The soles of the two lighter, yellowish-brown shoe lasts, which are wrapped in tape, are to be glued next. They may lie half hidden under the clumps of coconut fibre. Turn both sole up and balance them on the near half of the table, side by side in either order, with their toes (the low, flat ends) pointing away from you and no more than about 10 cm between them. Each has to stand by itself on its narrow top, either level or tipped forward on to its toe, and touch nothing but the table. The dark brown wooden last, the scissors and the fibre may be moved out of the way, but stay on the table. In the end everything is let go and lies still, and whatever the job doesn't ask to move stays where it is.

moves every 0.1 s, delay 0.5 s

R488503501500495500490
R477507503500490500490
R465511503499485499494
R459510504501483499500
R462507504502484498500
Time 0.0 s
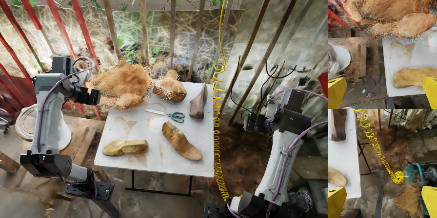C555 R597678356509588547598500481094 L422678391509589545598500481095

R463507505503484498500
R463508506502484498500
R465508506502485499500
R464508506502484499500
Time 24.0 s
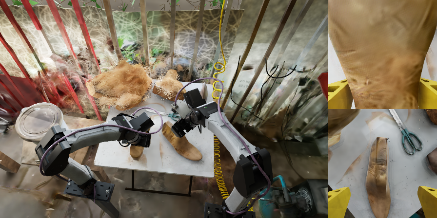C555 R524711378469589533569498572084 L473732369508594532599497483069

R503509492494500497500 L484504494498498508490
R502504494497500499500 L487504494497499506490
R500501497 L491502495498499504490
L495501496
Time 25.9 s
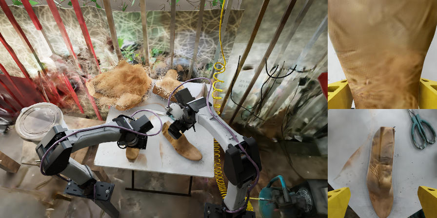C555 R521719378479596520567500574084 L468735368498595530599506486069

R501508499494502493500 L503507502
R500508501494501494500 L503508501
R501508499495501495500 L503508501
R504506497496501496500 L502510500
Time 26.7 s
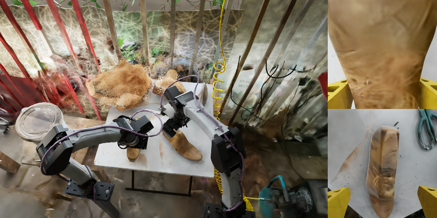C555 R518724381490599510567500574084 L468735368499595532599505486069

R503503498 L501512498
R502502499 L501512498
L501512498
L501512498
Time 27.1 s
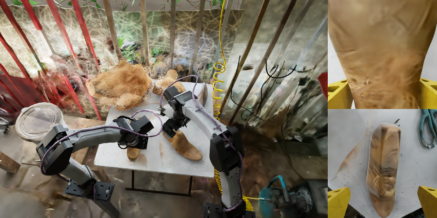C555 R518725381491599508567500574084 L469735369500594533599505486069

L501512499
L501512498
L501512498
L501512498
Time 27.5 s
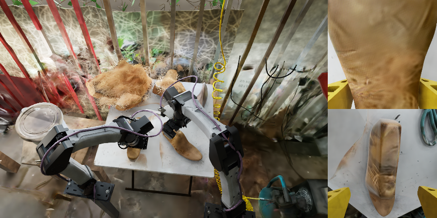C555 R519726380493600507568499574084 L469735369500594533599505486069

L501512498
L501512498
L500512497497500500490
L500512496496500501490
L499512495496500501490
L499512495496500501490
L499512495496500501490
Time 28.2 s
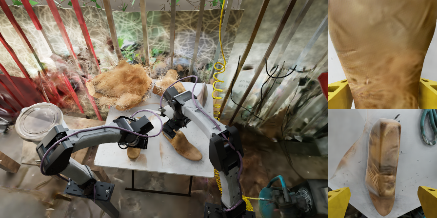C555 R519726380493600507568499573084 L469735369500594534599505486069

R499508501 L499509495495501501490
R499516502 L499506494495501501490
R498529503500501500500 L498507494495501501524
R498541502 L499506494495501501524
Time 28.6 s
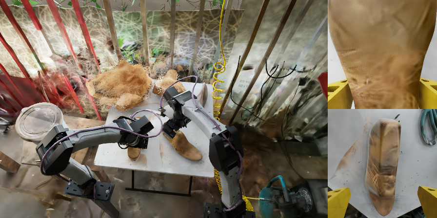C555 R519726380493600507568499573084 L469735370501594535599504486069

R498541502 L499506494495501501521
R497535504 L498504493495501501500
R497521504 L498502493495501501500
R497511503 L497503493495501501500
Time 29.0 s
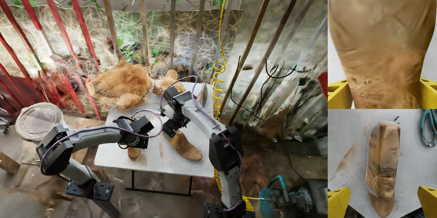C555 R518727381493599508568499573084 L469735370501593536599504487070

R499506501502501501460 L498502493496501501500
R500505500501500501460 L498502494497501501500
R501504498500500500460 L498501496
R502504498500500499460 L498500498
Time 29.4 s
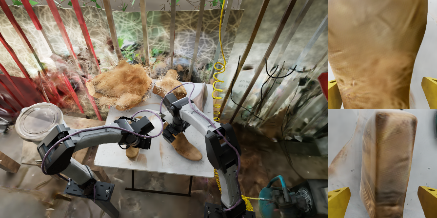C555 R518738381494600505568500573084 L470737370501593536599504486092

R502504498500500500460
R502504498500500499460
R502494499503497500490 L500492498
R501483499506495501490 L500485496
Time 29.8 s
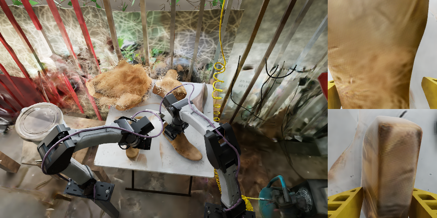C555 R517739381492599507569500573050 L470737369501594533599504486092

R500472498511490502490 L501469492
R500461498516486503490 L503454489
R497456498520483504490 L504445488502499494500
R493452501524483506490 L500445487501499492500
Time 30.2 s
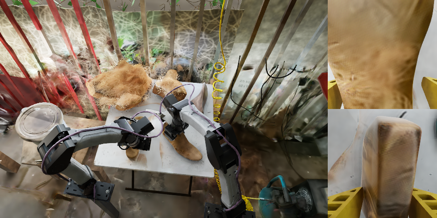C555 R517739381492599508569500573050 L469737368500595532599504486092

R489453507523486508490 L495461489499499494500
R486453510525485509490 L496466490497500490500
R485454511527484510490 L499466491496501485500
R484453509530482511490 L502461494496502478500
